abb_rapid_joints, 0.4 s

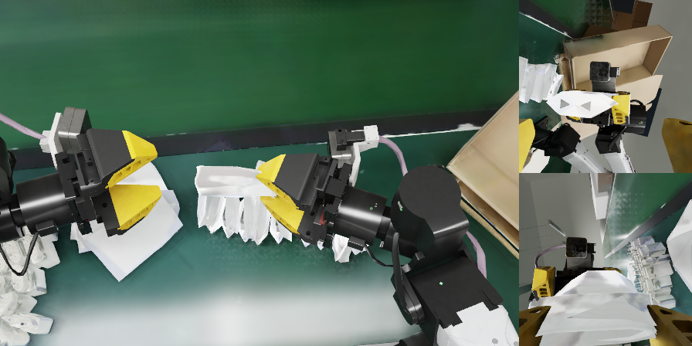R joints 16 48 19 17 -48 89, 226 -18 210, 44 89 -13, -18 -6 -98, 57. L joints 18 82 59 -83 79 6, 244 119 236, 26 -95 -19, 21 -14 97, 85. Camera 59 9 804, 30 -3 -95, -9 -100 0
T_ROB_R: MoveAbsJ [15.5,48.3,19.3,17.1,-47.6,88.9], vmax, fine, tool0;
T_ROB_R: g_MoveTo 57.2;
T_ROB_L: MoveAbsJ [18.4,81.7,59.3,-83.4,79.0,6.3], vmax, fine, tool0;
T_ROB_L: g_MoveTo 85.2;

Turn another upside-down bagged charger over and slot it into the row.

T_ROB_R: MoveAbsJ [11.5,61.3,44.8,-28.9,-56.4,29.6], vmax, fine, tool0;
T_ROB_R: g_MoveTo 51.2;
T_ROB_L: MoveAbsJ [21.1,82.7,60.1,-83.2,78.9,6.1], vmax, fine, tool0;
T_ROB_L: g_MoveTo 86.4;
